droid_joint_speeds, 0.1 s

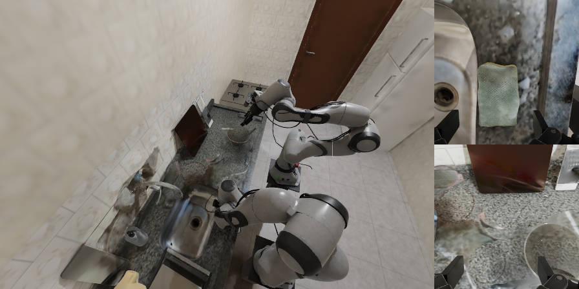R joints -4 -65 -7 -161 -2 126 -8, 349 -360 396, 50 2 -87, -1 -100 -2, 88. L joints -36 -9 7 -166 4 157 53, 303 131 75, 0 0 -100, -100 -5 0, 88. Camera 232 484 1150, 21 -60 -77, -94 -34 1

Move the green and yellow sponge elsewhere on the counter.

[0.00, 0.00, 0.00, 0.00, 0.00, 0.00, 0.00, 0.00, 0.00, 0.01, 0.00, 0.00, 0.00, 0.01, 0.01, 0.00]
